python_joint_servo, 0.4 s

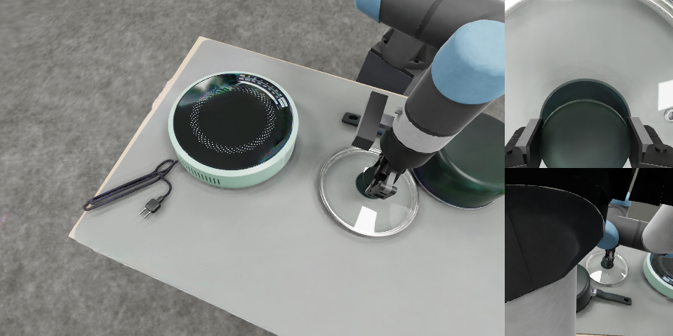R joints -173 -83 128 -136 -90 -287, 408 185 64, 0 0 -100, -91 -41 0, 47. Camera 740 207 562, -31 -34 -89, -75 66 0
arm.servo_j([-3.021, -1.451, 2.243, -2.367, -1.570, -5.015])
arm.gripper.move(0.047)

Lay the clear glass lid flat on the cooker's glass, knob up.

arm.servo_j([-3.022, -1.483, 2.231, -2.324, -1.570, -5.015])
arm.gripper.move(0.007)
